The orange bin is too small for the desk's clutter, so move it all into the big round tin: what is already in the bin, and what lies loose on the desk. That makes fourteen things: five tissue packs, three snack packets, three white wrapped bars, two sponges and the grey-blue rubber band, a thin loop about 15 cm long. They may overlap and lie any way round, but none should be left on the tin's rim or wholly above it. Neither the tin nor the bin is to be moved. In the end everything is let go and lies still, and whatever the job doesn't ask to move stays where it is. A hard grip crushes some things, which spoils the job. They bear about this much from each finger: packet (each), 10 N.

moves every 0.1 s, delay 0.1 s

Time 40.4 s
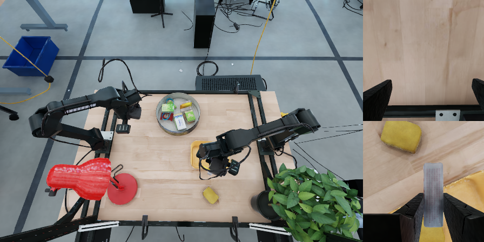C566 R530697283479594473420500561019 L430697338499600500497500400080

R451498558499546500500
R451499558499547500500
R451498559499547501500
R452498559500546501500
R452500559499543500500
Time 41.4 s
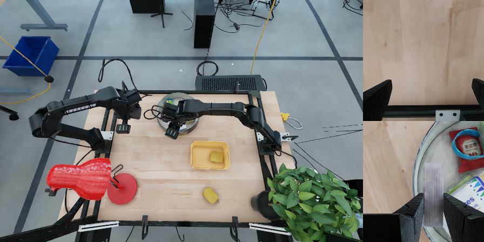C566 R485707340467593516544500590019 L430697338499600500497500400080

R489540512
R495527504500500499500
R499511500500500499514
R500504500500499499510
R500500500500499500505
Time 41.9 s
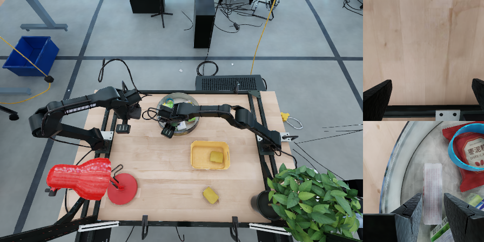C566 R482720343469594516544499590029 L430697338499600500497500400080

hold
hold
hold
hold
R504485497
R509471494
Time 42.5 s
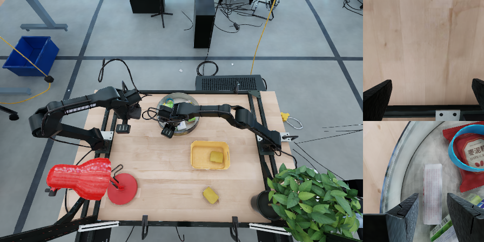C566 R483718343469594516544499590029 L430697338499600500497500400080

R526465482499498499505
R540468471498497497505
R550480463498495495519
R552488461498493495517
R554496461498492494525
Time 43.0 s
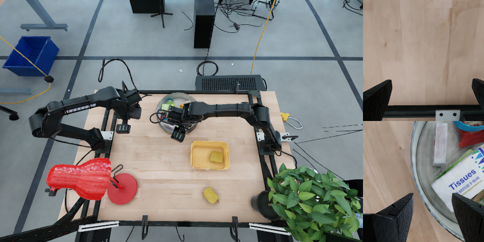C566 R502704328473596511537499593048 L430697338499600500497500400080

R554499461498492493516
R555501461498492493513
R556503460498492493505
R555503460498492494500
R555502460499493494500
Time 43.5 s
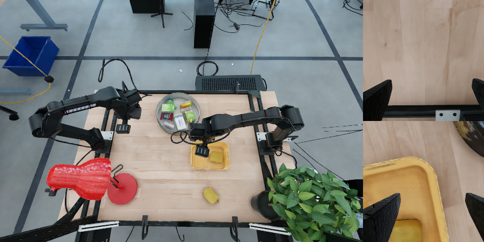C566 R529703308483598505523499597067 L430697338499600500497500400080

R545502467499496496500
R535503475500498498500
R518502488
R505501496
hold
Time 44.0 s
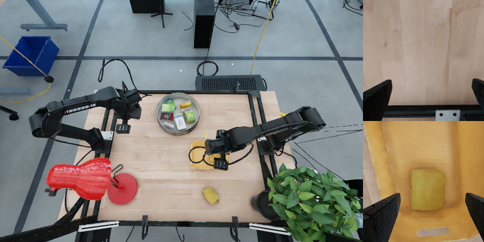C566 R543704297486599503519499598067 L430697338499600500497500400080

hold
hold
R504513498
R509527495
R509539495500501500505
R505543497500502500505
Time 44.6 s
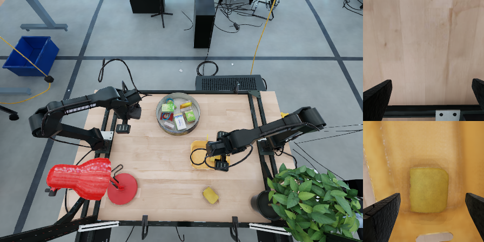C566 R546712295486599503519499598069 L430697338499600500497500400080

R502533499
R501521500
R499509500500500500476
R501504500500500500476
R500501500500500500471
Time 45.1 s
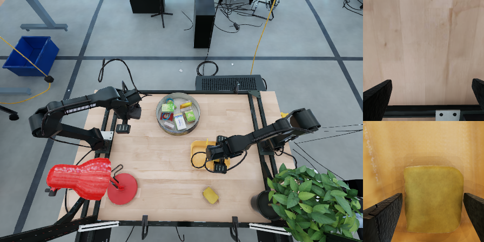C566 R546722295486599504520499598050 L430697338499600500497500400080

R501501500500500500483
R500494500500500500460
R500486500500500500460
R498470502500500500460
R497459504
